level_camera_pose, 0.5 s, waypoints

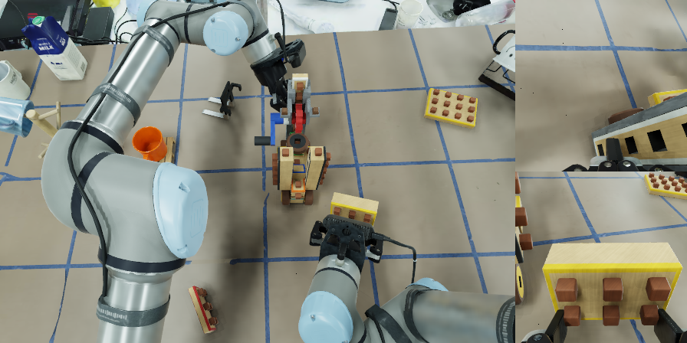R 170 731 203, 33 65 69, 94 -15 -31, 77. L 56 720 483, 43 76 -49, -26 -42 -87, 0. Camera 802, -5 91 42, 100 5 0
R542683301533565569594485469077 L514680371543576451474458413000

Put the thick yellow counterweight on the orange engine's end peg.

R534681293528557578596485477037
